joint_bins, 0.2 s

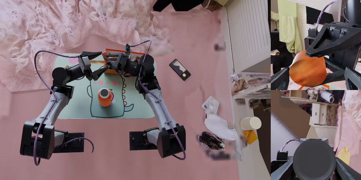R joints 15 79 55 15 -52 77, 345 -1 330, 38 92 -10, 5 -12 -99, 46. L joints -12 81 40 55 55 -11, 334 21 330, 38 -91 14, -92 -39 0, 69. Camera 8 -3 1164, 23 -13 -96, -3 -99 13

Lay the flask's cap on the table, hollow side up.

127 128 128 128 127 128 4 129 129 127 133 128 126 201
